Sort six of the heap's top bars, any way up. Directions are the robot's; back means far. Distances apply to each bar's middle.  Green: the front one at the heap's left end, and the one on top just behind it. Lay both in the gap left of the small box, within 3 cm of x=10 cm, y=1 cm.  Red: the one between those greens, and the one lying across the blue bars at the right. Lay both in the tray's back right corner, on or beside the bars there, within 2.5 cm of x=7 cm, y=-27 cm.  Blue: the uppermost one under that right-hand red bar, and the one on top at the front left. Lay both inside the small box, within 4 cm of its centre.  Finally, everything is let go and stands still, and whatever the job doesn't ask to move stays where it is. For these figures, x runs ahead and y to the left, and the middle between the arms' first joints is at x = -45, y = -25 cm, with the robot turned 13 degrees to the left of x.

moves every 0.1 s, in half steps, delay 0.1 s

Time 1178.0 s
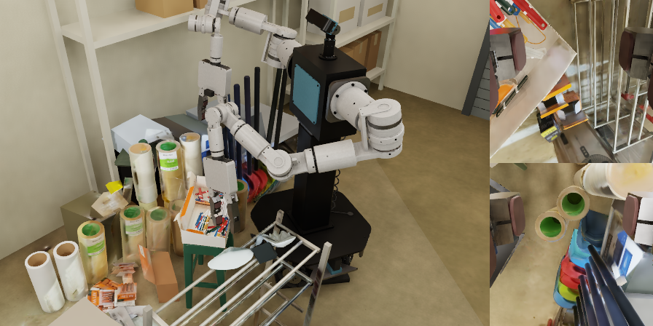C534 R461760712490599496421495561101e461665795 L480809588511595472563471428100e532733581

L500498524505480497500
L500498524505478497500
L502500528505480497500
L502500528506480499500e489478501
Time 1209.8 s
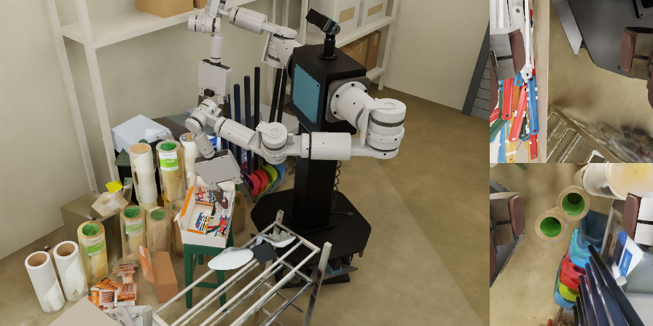C534 R461760712490599496421495561101e461665795 L491813631535592514593466489102e525717585

Le505510506
Le505510506
Le505510506
Le505510506
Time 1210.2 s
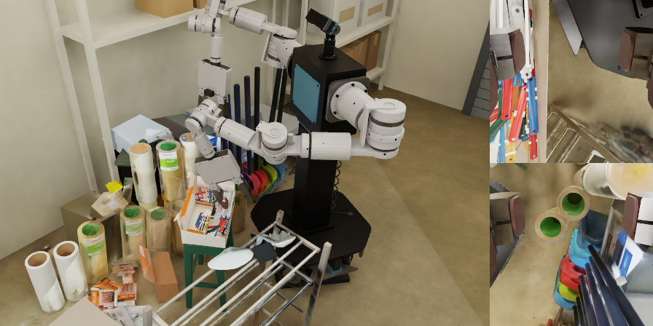C534 R461760712490599496421495561101e461665795 L491813631535592514593466489100e525717585

Le505510506
Le505510506
Le505510506
Le505510506
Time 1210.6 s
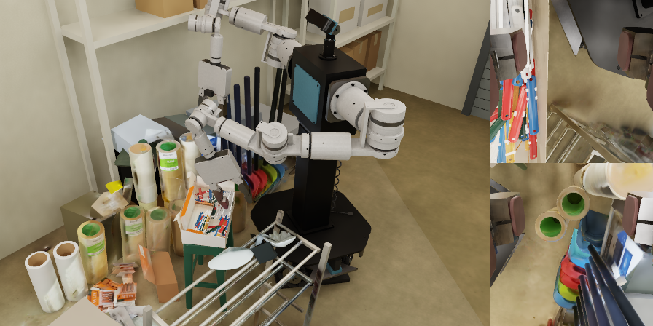C534 R461760712490599496421495561101e461665795 L491813631535592514593466489100e525717585

Le505510506
Le505510506
Le505510506
Le505510506
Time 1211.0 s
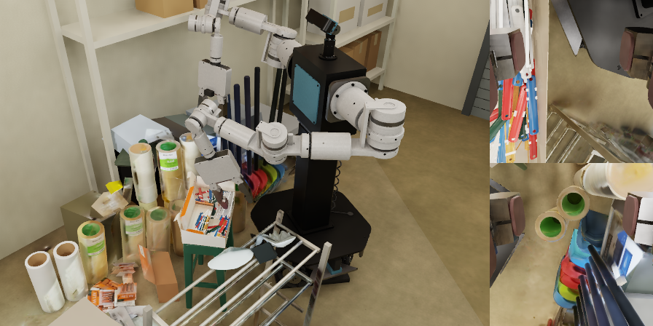C534 R461760712490599496421495561101e461665795 L491813631535592514593466489102e525717585

Le505510506
Le505510506
Le505510506
Le505510506
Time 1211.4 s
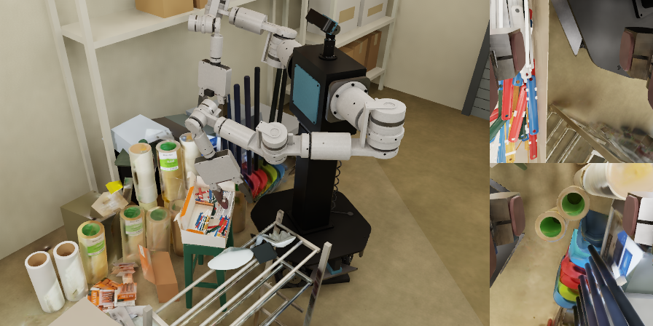C534 R461760712490599496421495561101e461665795 L491813631535592514593466489100e525717585

Le505510506
Le505510506
Le505510506
Le505510506
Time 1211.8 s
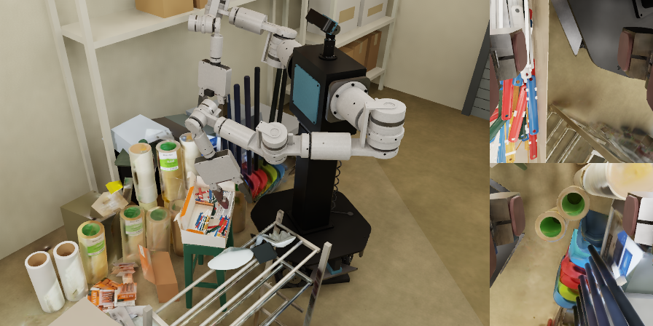C534 R461760712490599496421495561101e461665795 L491813631535592514593466489100e525717585

Le505510506
Le505510506
Le505510506
Le505510506
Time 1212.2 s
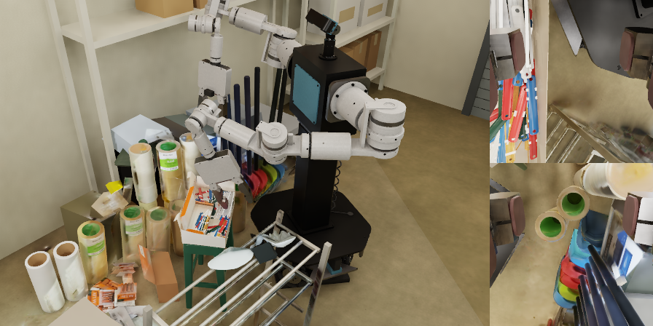C534 R461760712490599496421495561101e461665795 L491813631535592514593466489102e525717585

Le505510506
Le505510506
Le505510506
Le505510506
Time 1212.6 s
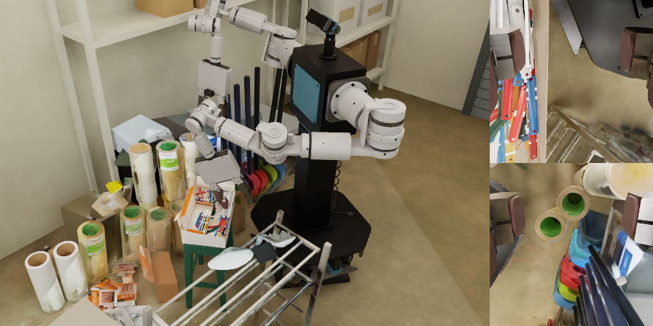C534 R461760712490599496421495561101e461665795 L491813631535592514593466489100e525717585

Le505510506
Le505510506
Le505510506
Le505510506
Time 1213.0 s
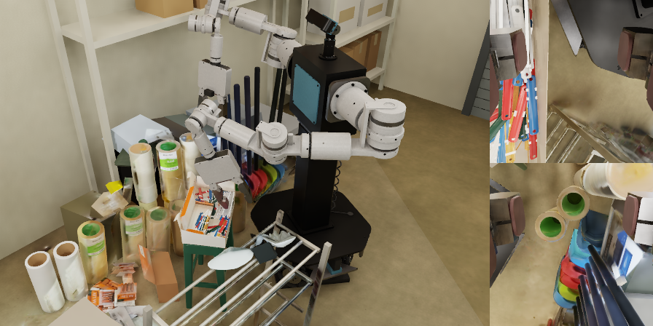C534 R461760712490599496421495561101e461665795 L491813631535592514593466489100e525717585

Le505510506
Le505510506
Le505510506
Le505510506
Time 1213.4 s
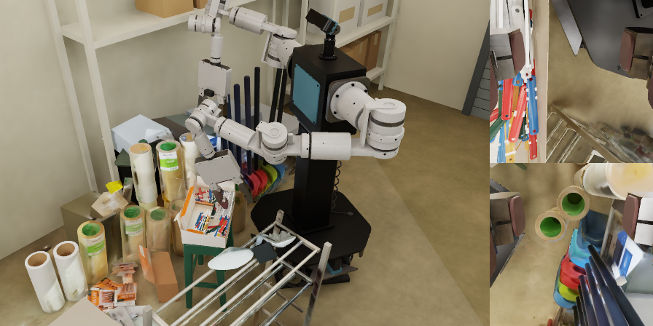C534 R461760712490599496421495561101e461665795 L491813631535592514593466489102e525717585

Le505510506
Le505510506
Le505510506
Le505510506
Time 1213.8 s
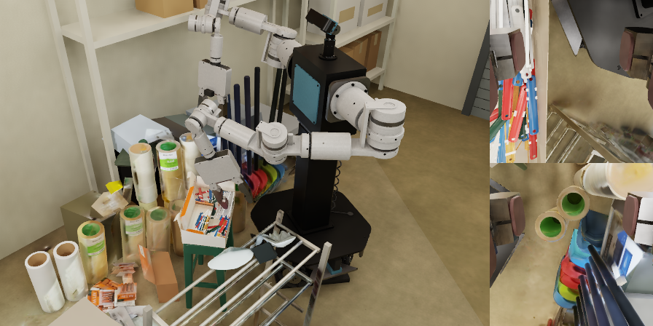C534 R461760712490599496421495561101e461665795 L491813631535592514593466489100e525717585

Le505510506
Le505510506
Le505510506
Le505510506
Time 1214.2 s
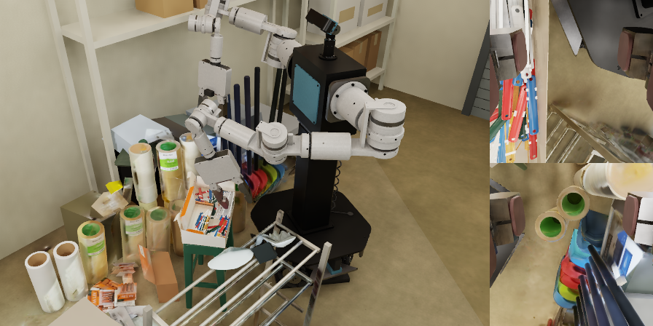C534 R461760712490599496421495561101e461665795 L491813631535592514593466489100e525717585

Le505510506
Le505510506
Le505510506
Le505510506
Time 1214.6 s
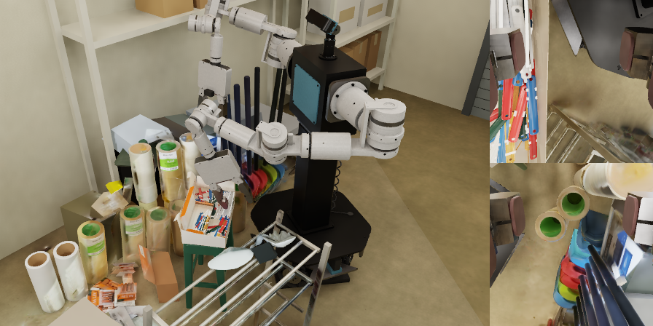C534 R461760712490599496421495561101e461665795 L491813631535592514593466489102e525717585

Le505510506
Le505510506
Le505510506
Le505510506
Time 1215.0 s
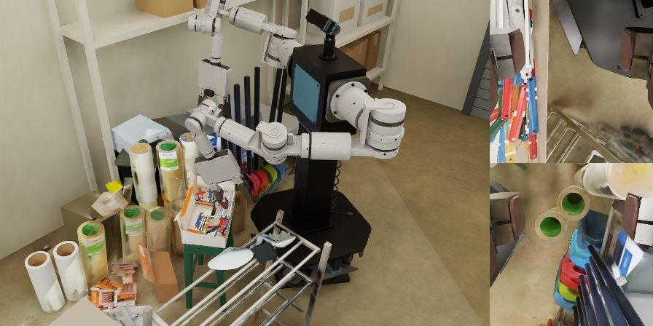C534 R461760712490599496421495561101e461665795 L491813631535592514593466489100e525717585

Le505510506
hold
hold
hold
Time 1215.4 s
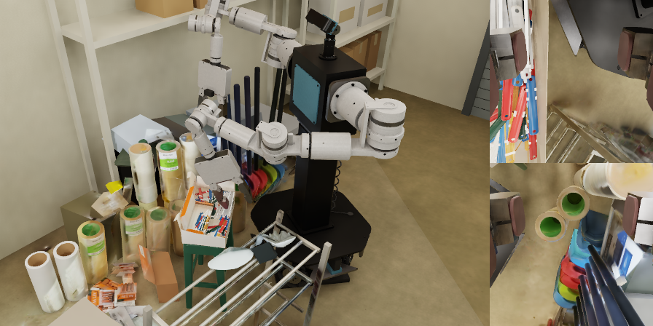C534 R461760712490599496421495561101e461665795 L491813631536592514593466489100e525717585

hold
hold
hold
hold
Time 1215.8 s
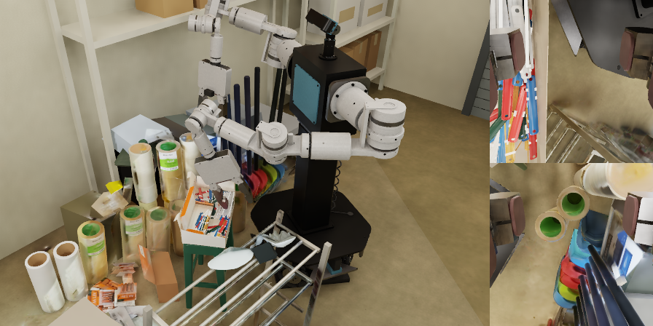C534 R461760712490599496421495561101e461665795 L491813631536592514593466489102e525717585

hold
hold
hold
hold
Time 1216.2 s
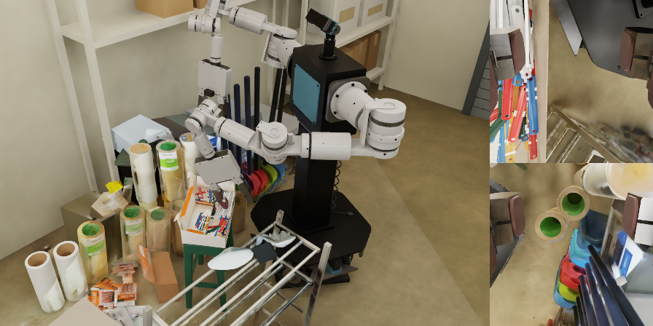C534 R461760712490599496421495561101e461665795 L491813631536592514593466489100e525717585

hold
hold
hold
hold
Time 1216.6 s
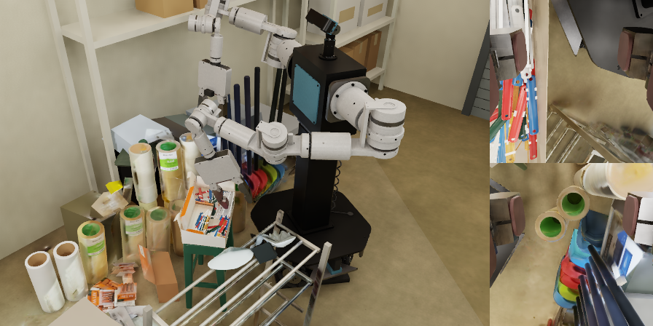C534 R461760712490599496421495561101e461665795 L491813631536592514593466489100e525717585

hold
hold
hold
hold
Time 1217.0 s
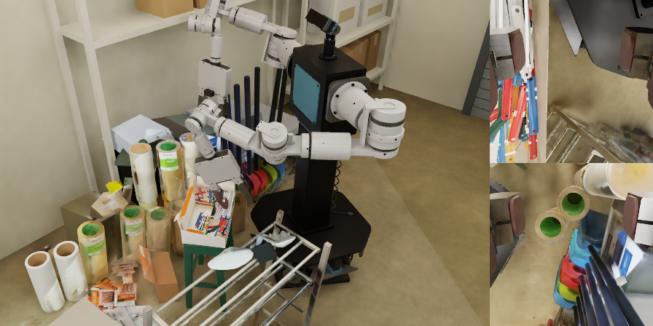C534 R461760712490599496421495561101e461665795 L491813631536592514593466489102e525717585

hold
hold
hold
hold
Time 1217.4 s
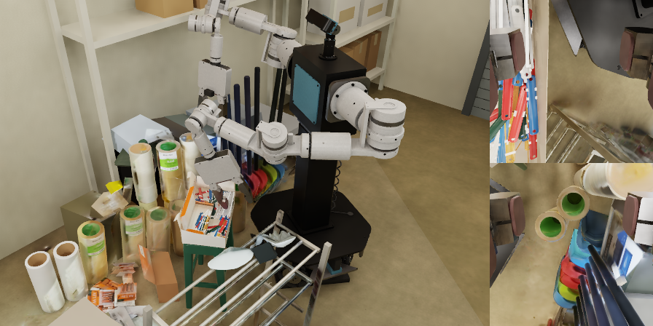C534 R461760712490599496421495561101e461665795 L491813631536592514593466489100e525717585

hold
hold
hold
hold
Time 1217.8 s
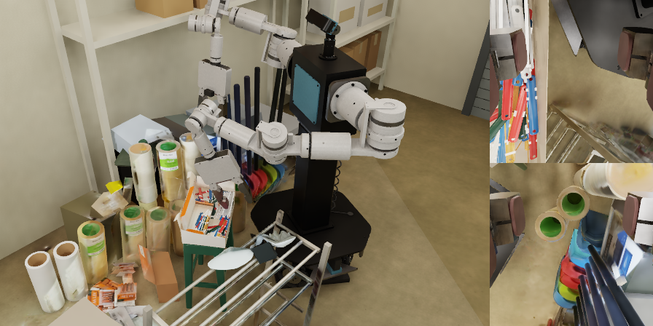C534 R461760712490599496421495561101e461665795 L491813631536592514593466489100e525717585

hold
hold
hold
hold
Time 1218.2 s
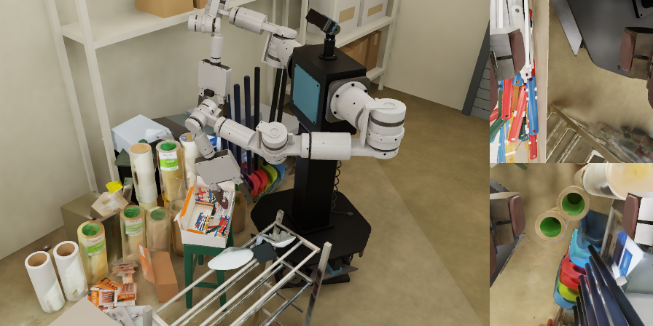C534 R461760712490599496421495561101e461665795 L491813631536592514593466489102e525717585

hold
hold
hold
hold
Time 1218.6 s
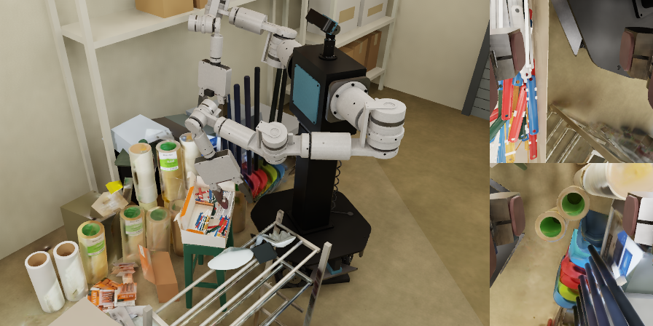C534 R461760712490599496421495561101e461665795 L491813631536592514593466489100e525717585

hold
hold
hold
hold
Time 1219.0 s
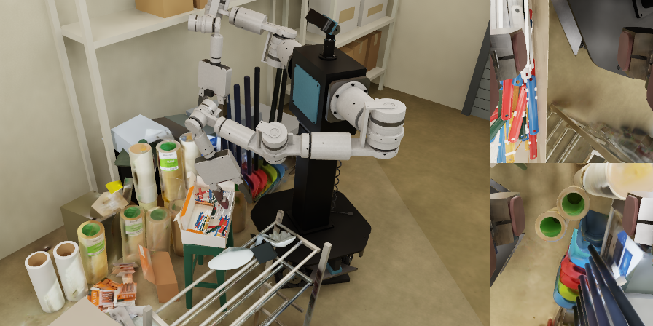C534 R461760712490599496421495561101e461665795 L491813631536592514593466489100e525717585

hold
hold
hold
hold
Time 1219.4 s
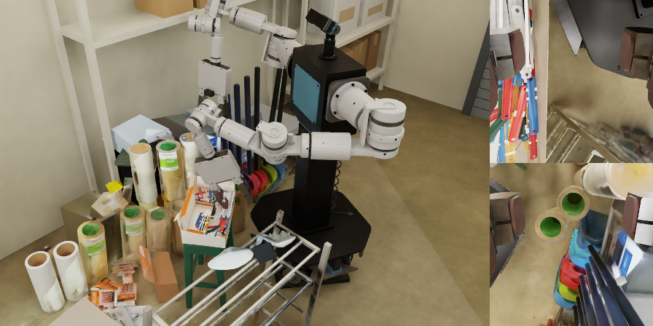C534 R461760712490599496421495561101e461665795 L491813631536592514593466489102e525717585

hold
hold
hold
hold
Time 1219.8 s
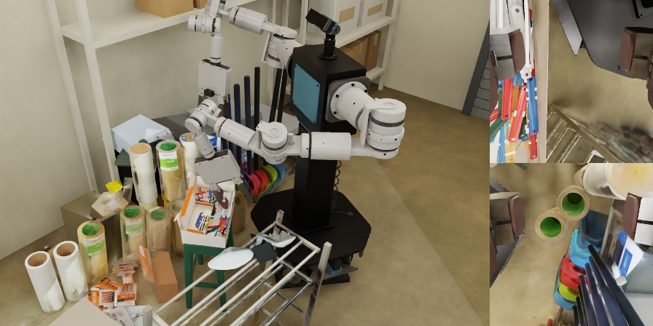C534 R461760712490599496421495561101e461665795 L491813631536592514593466489100e525717585

hold
hold
hold
hold
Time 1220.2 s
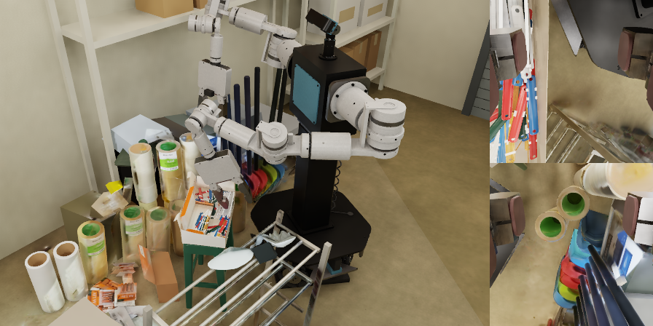C534 R461760712490599496421495561101e461665795 L491813631536592514593466489100e525717585

hold
hold
hold
hold
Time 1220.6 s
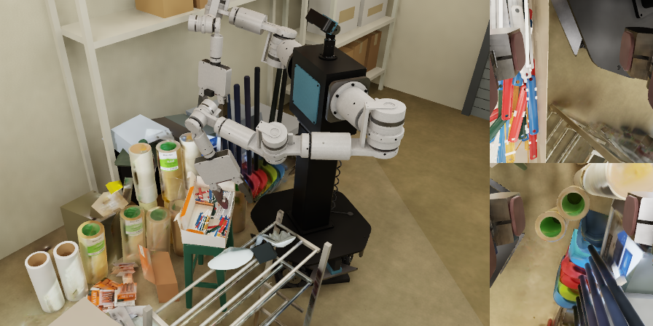C534 R461760712490599496421495561101e461665795 L491813631536592514593466489102e525718585

L502504490495502504500
L503508479490504507500
L505510473487506506500
L505508473487506506500
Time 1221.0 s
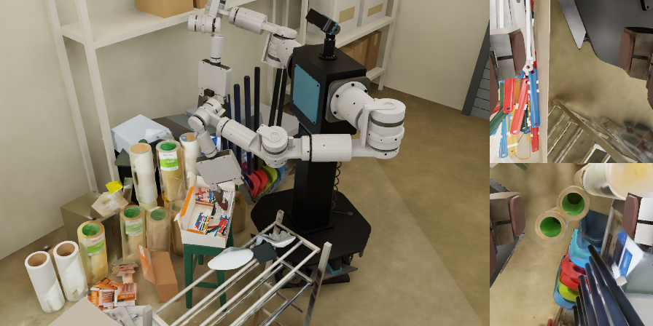C534 R461760712490599496421495561101e461665795 L491814628532594509594469489100e526720583

L504508480489504505500e510524507
L502508481489504505500e511524510
L506506484489504505500
L506506484492504506500
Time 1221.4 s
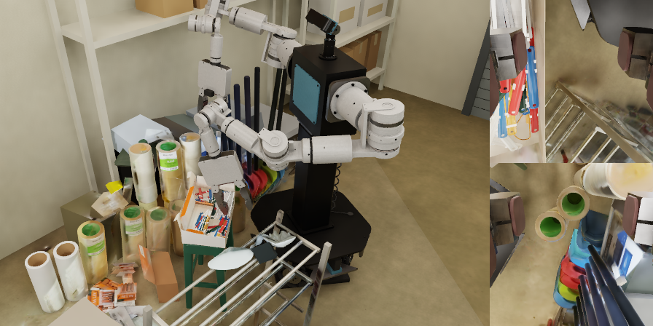C534 R461760712490599496421495561101e461665795 L491816623529596500595471489100e527723583

L503506483492504506500
L503506483491502504500e508516507
L502504486493502503500e508514512
L503504492495502503500
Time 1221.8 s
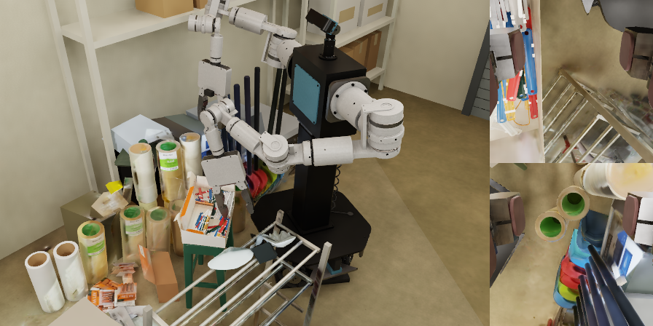C534 R461760712490599496421495561101e461665795 L492817619525597492596474489102e528727583

L503504492495502503500
L503504492495502503500
L502504490495502503500
L502502490495502503500
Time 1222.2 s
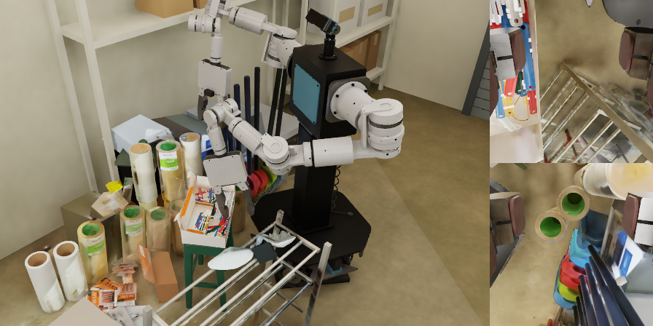C534 R461760712490599496421495561101e461665795 L492818617523597489596476489100e529728584

L501502493495502503500
L501502493e507512510
L502502495496500502500e509514509
L504504498
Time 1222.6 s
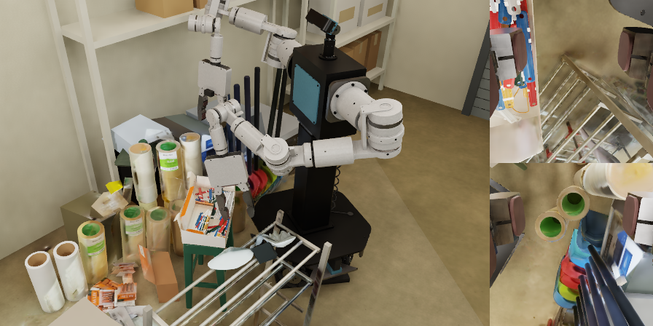C534 R461760712490599496421495561101e461665795 L492818615521597485597477489100e530730585

L501504497496502502500
L500502496
L502500495496502502500
L502500495
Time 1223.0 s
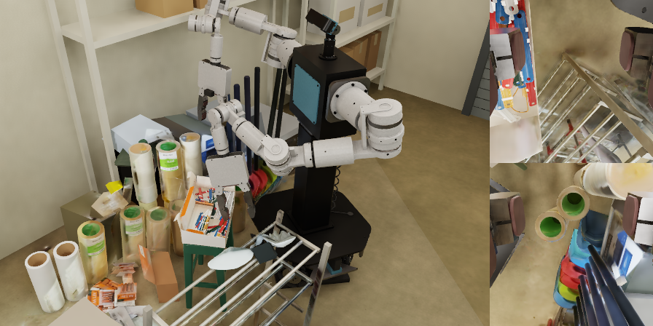C534 R461760712490599496421495561101e461665795 L493819615520596483597478488101e531731586

L500502496
L500502496498500501500
L500502496496500502500e507512510
L500502496e509512509
